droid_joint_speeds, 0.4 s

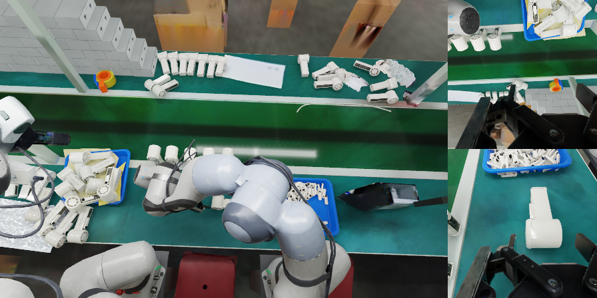R joints 40 35 21 -107 -29 90 -8, 293 27 72, -6 -76 -64, -100 8 -1, 85. L joints 22 -52 9 -135 -7 108 31, 325 454 519, 47 0 -88, 2 100 2, 85. Camera 11 -21 1114, 45 0 -89, 3 -100 2

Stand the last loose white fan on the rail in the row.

[-0.03, 0.03, -0.05, -0.15, -0.05, 0.19, 0.04, 0.04, 0.00, 0.00, 0.00, 0.00, 0.00, 0.00, 0.00, 0.03]
